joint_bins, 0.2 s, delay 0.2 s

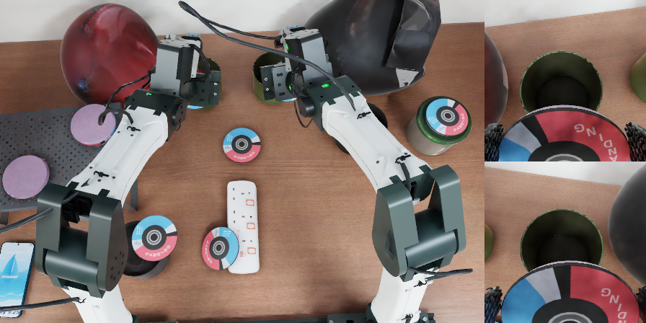R joints 17 114 89 -21 4 6, 524 -101 168, 69 12 -71, 17 -98 0, 88. L joints -17 114 87 -19 -5 -5, 521 105 164, 69 -13 -71, -17 -98 1, 87. Camera 42 10 909, 36 0 -93, -4 -100 -1

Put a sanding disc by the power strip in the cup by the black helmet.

128 139 139 135 129 128 202 130 140 142 131 128 129 202
